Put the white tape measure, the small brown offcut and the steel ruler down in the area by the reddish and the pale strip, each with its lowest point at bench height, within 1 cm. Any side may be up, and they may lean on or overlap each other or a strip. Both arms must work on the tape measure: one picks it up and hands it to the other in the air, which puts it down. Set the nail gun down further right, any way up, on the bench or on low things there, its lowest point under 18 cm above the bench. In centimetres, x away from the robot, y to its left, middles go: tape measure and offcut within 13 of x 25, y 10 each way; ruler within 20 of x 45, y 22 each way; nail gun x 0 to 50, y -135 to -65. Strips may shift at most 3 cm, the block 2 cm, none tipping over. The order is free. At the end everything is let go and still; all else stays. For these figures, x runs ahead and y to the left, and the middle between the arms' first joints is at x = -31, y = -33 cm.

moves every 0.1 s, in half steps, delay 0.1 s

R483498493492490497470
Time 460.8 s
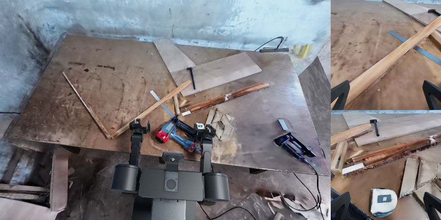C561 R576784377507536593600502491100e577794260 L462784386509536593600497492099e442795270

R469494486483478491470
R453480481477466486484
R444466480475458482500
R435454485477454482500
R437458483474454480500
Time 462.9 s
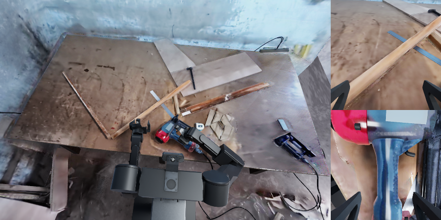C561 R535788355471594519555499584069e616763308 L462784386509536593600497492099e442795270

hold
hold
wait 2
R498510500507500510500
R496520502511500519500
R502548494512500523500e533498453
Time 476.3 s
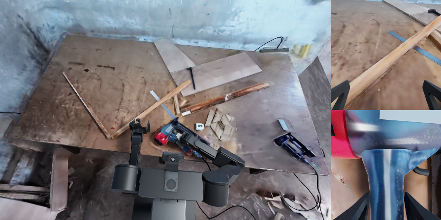C561 R527804354463589526560501580047e616763308 L462784386509536593600497492099e442795270

R522528494498504494490
R522528494496504494530
R523528492496504494530
R523528490493504492526
R525536488491504491507
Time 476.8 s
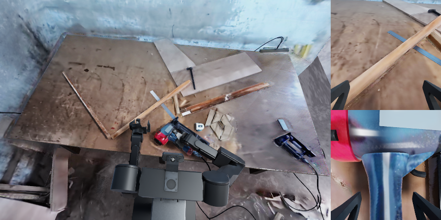C561 R527803355461588529560500580072e616763308 L462784386509536593600497492099e442795270

R521532488493502492500
R519526491494502494500
R516524493494504494500
R508518493
R502510494
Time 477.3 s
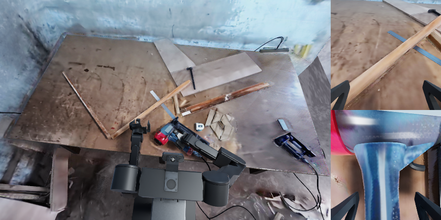C561 R529806355464589528561500579075e617763307 L462784386509536593600497492099e442795270

R500504498
hold
hold
R498500500502498502500
R496498500
R496500500502500504500
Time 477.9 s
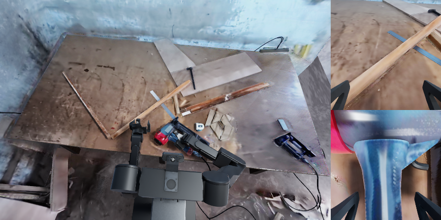C561 R529806354464589527561500579075e617763307 L462784386509536593600497492099e442795270

R494498502504498506500
R496498502
R498496506504500502500
R498496506504500504500
R496496504504498506500
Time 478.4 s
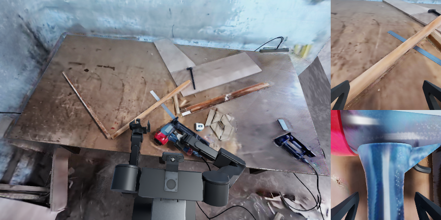C561 R528806355461588529560500580075e617763306 L462784386509536593600497492099e442795270

R496498504504498504500
R500498504502500504500
R498498506504500504500
R500500504
R500502504504500504500
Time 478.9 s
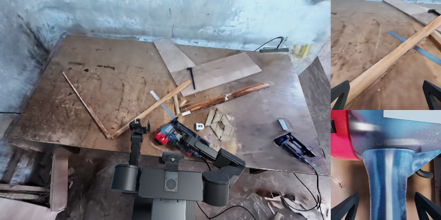C561 R526806355458586530559501581075e617764306 L462784386509536593600497492099e442795270

R498500506504498504500
R500504504502498502500
R501500508504500504500
R500500506
R500502504502500502500
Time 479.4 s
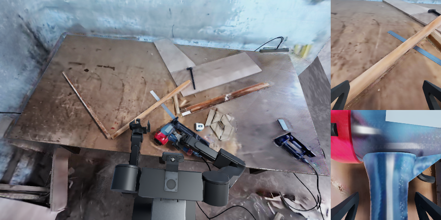C561 R525807355455584531558501582075e617764305 L462784386509536593600497492099e442795270

R498502504504500504500
R498500506504500504500
R498502504502498504500
R498500506
R502500506
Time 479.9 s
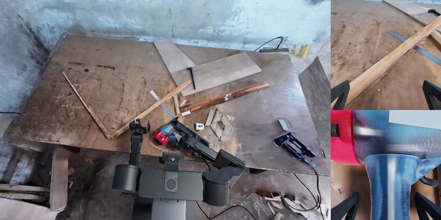C561 R524808356453582532557500582075e617764305 L462784386509536593600497492099e442795270

R500498504
R500496504
R500496502
R500498502502500502460
R500498502502500502460
R502500500500500500460
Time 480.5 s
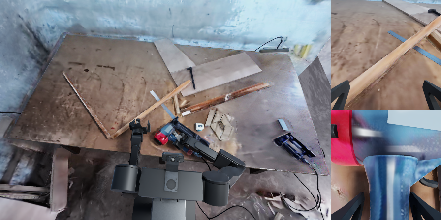C561 R524808356452581533557500582055e617764305 L462784386509536593600497492099e442795270

R500500498500500500460
R500498498502500500460
R500500498500500500460
R500494498
R500488498
R500482498
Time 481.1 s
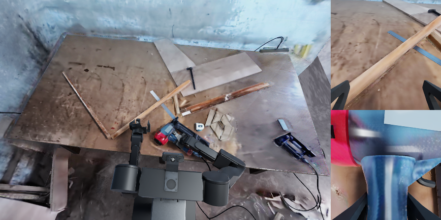C561 R524808356452581533557500582048e617764305 L462784386509536593600497492099e442795270

R500474500
R498466502
R496458504
R494450506506498506490
R491442509508498505490
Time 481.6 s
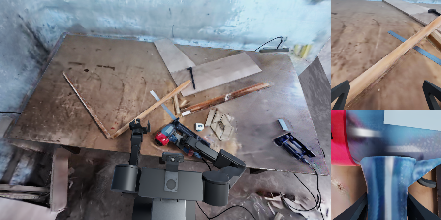C561 R526807354455584531558501582049e617764304 L462784386509536593600497492099e442795270

R487432513509498507490
R481424517511498509490
R480412522515496511490
R476402526517496513490
R474388532521496512490
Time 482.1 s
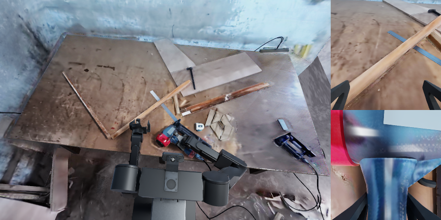C561 R528807351458587526559504581048e618763304 L462784386509536593600497492099e442795270

R471376536523496514490
R467362541525494516490
R465354545529494518490
R465370545529494518490e494484531
R469374540527494516490
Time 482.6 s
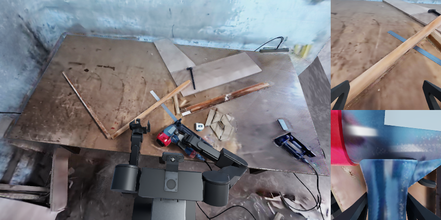C561 R529800351459588525559505580048e619762305 L462784386509536593600497492099e442795270

R468376532523496514490
R464380533525494516490
R459386537527492518490
R461396537527492518490
R462404533525494518490
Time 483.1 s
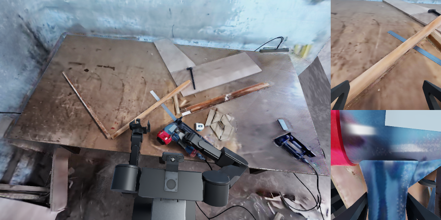C561 R530796352460588525560504580048e620761306 L462784386509536593600497492099e442795270

R464406533525494516490
R464406533525494516490
R468418526521494514490
R473436518517496511490
R481454511513496509490
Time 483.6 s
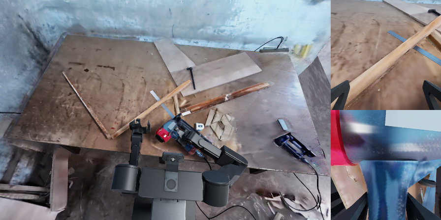C561 R527788355456585530558501581048e619760308 L462784386509536593600497492099e442795270

R488474505506498506490
R500490506
R500496504
R500496504
R500496504
